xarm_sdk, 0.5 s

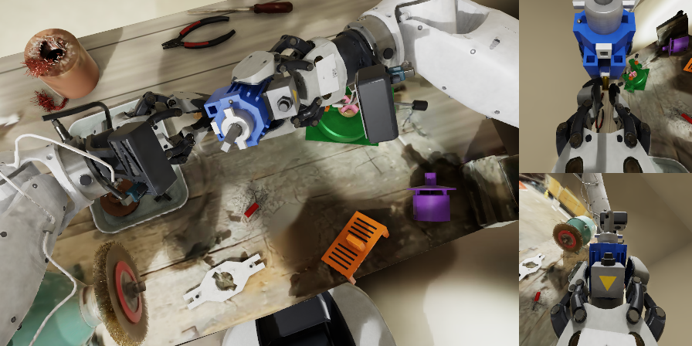R 492 52 322, -21 98 5, 73 12 67, 65. L 523 93 276, 18 -98 -3, -77 -12 -63, 11. Camera 344 107 703, 19 -11 -98, -31 -95 4
right.set_servo_cartesian([492.5, 52.3, 321.5, 85.5, -48.0, -164.7])
right.set_gripper_position(463)
left.set_servo_cartesian([523.4, 93.0, 275.6, -92.8, -51.2, -167.3])
left.set_gripper_position(75)

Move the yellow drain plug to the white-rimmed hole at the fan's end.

right.set_servo_cartesian([493.1, 51.5, 321.8, 85.6, -47.9, -164.8])
right.set_gripper_position(170)
left.set_servo_cartesian([522.2, 88.2, 278.2, -92.2, -51.2, -168.0])
left.set_gripper_position(200)
